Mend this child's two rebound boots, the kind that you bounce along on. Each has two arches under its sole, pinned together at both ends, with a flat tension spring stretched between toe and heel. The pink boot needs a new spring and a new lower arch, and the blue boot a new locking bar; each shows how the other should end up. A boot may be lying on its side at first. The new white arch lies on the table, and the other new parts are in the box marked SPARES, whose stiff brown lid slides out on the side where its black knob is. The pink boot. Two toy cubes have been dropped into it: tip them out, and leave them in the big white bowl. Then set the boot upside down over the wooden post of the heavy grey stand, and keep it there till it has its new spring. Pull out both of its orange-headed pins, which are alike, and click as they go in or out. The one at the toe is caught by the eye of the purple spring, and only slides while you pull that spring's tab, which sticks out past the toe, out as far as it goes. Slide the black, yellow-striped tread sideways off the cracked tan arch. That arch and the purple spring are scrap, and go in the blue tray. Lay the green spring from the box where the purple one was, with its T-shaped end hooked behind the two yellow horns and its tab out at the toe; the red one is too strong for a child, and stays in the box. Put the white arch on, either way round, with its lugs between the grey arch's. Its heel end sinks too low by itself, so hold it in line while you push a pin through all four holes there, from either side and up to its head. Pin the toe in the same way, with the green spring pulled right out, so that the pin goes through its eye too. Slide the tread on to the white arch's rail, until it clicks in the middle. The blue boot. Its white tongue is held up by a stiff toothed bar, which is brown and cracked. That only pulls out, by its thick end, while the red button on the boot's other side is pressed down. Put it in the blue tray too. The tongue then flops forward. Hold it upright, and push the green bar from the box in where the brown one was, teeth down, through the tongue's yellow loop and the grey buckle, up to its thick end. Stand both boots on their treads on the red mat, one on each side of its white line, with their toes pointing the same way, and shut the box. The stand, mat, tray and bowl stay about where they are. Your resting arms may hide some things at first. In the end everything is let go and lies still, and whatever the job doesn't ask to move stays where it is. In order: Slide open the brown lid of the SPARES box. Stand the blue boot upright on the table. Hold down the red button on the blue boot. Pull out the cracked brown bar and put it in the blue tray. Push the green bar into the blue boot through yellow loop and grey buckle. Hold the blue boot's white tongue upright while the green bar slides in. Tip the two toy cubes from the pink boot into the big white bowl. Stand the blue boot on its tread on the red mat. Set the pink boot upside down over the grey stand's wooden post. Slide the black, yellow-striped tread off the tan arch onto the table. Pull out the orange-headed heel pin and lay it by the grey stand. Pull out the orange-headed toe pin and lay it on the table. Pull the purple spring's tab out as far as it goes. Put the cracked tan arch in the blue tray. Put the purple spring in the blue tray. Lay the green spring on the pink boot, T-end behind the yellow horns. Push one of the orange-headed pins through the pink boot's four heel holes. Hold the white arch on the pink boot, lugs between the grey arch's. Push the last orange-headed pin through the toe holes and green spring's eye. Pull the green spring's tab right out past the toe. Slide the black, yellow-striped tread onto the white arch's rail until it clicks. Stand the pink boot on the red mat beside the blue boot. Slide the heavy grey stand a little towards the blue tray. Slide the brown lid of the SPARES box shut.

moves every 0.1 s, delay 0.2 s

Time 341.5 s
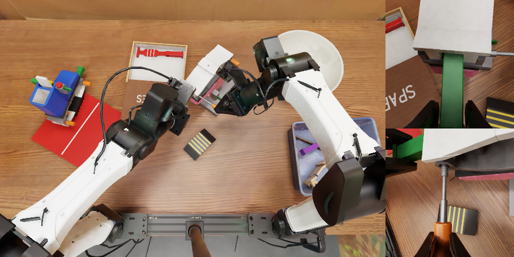C572 R524663316434575498552547571013 L499664322539565564584503446020

R479498515505498505490 L513501491497503496490
R479498516505498505490 L513502491496503496490
R479498515505498505490 L513501491497503495490
R486497515506500504490 L513501491497503495490
R493497514506501503490 L513501491497503495490
R502499507505503501490 L513502491496503496490
R511502501504505499490 L513502491496503496490
R514503498504506499490 L514501491497503495490
R515502494501507498490 L513501491497503495490
R509500494500505499490 L513501492497504496490
R502498495500503501490 L511501492497504497490
R502498496 L511501493498504498490
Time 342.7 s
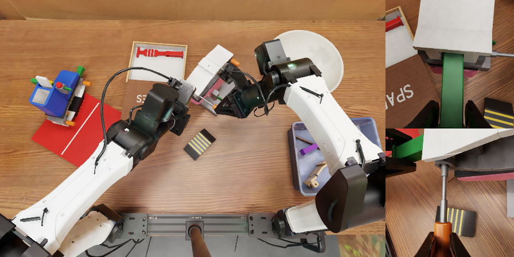C572 R525664316434575501553545572013 L499664322540565564585501447020

R503498496 L511501493498505498490
R503498496 L510501493498505498490
R503498495 L510501493498505498490
R501496497 L510501493498505498490
R498493498502501500490 L510501493498505498490
R494496503 L510501493498504498490
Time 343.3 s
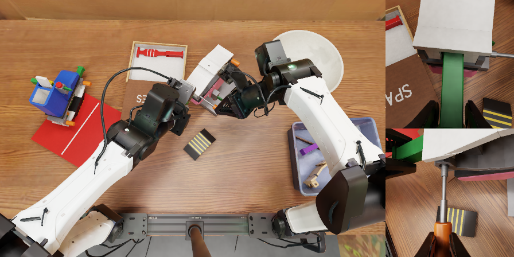C572 R525664316434575502553546571013 L499664322540565564585500447020

R492500508501501499490 L510501493498505498490
R490500511 L510501493499505498490
R487499513 L510500493499505498490
R484499515 L511501493498505498490
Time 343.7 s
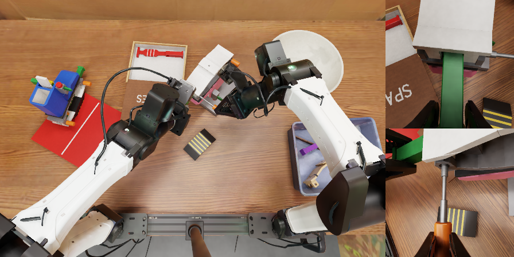C572 R524663316434575502554546570013 L499664322540566564585500447020

R481500518 L511501492498504498490
R478499520 L512500493498504497490
R475500522503499502490 L512500492498504497490
R473500523504499503490 L512500492498504497490
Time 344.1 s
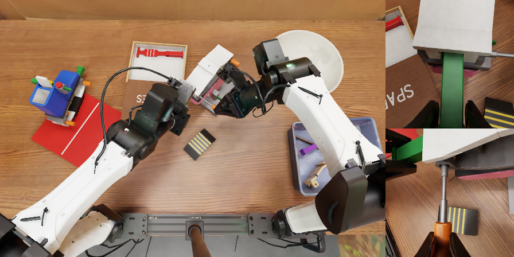C572 R524663316435576501556546569013 L499664322540566564584501446020

R472501524504499504490 L513500492498504496490
R470500525505499504490 L514501491497505496490
R469499526505499504490 L515501490497505496490
R470499526505499505490 L516501489497506495490
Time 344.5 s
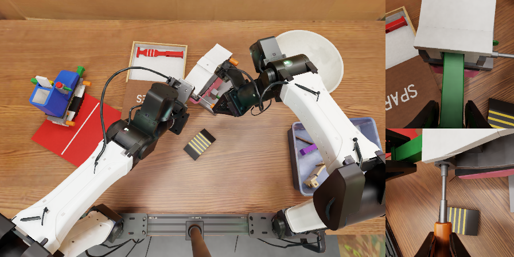C572 R523663316436577500556547568013 L498664323538565565585503448020

R470497526506499505490 L518501488496506495490
R470496527507499506490 L519501487496507495490
R469494526507498507490 L520500486496507494490
R467492524507498508490 L520500486496507494490
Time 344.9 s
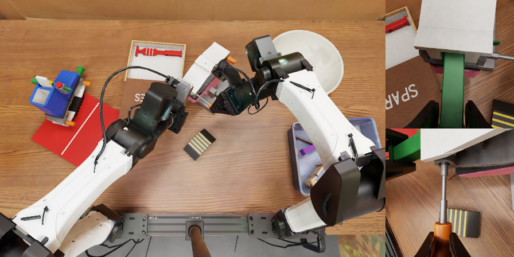C572 R521663317437578499557547568013 L497664324536565567586504449020

R468492524507498508490 L521500485496508494490
R469492523507498508490 L522500485496508494490
R470492523507498508490 L522500485495508493490
R470492523508498508490 L522500485495508493490
